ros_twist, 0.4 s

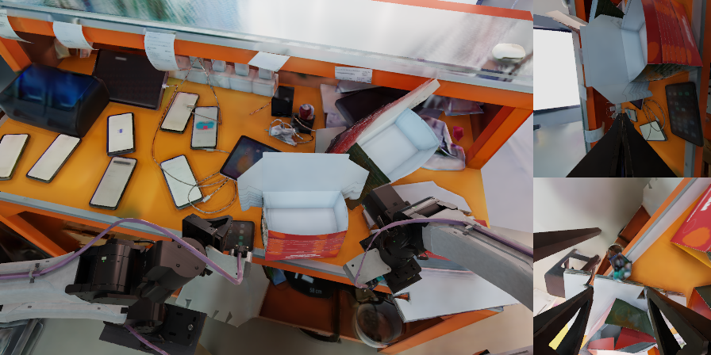R 205 -157 76, 2 -3 -100, 78 62 0, 69. L 172 178 226, 87 -32 -38, -39 6 -92, 0. Camera -97 37 812, 54 12 -83, 22 -97 0

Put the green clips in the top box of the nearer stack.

right_twist: {linear: {x: 0.006, y: 0.003, z: -0.005}, angular: {x: 0.00, y: 0.00, z: 0.08}}
right_gripper: {position: 0.068}
left_twist: {linear: {x: 0.000, y: -0.001, z: 0.001}, angular: {x: 0.00, y: 0.00, z: 0.00}}
left_gripper: {position: 0.000}
